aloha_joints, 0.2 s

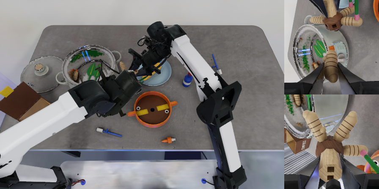R joints 29 134 138 -74 -44 37, 396 39 181, -13 71 -69, -10 -70 -70, 26. L joints -53 86 83 -60 -41 23, 299 104 237, 70 12 -71, -63 -36 -68, 19. Camera -3 3 739, 47 0 -88, -2 -100 0
[-0.919, 1.503, 1.454, -1.051, -0.707, 0.398, 0.21, 0.501, 2.346, 2.409, -1.286, -0.764, 0.650, 0.29]

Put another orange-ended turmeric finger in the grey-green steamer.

[-0.934, 1.511, 1.488, -1.129, -0.744, 0.358, 0.00, 0.503, 2.353, 2.419, -1.300, -0.767, 0.649, 0.00]
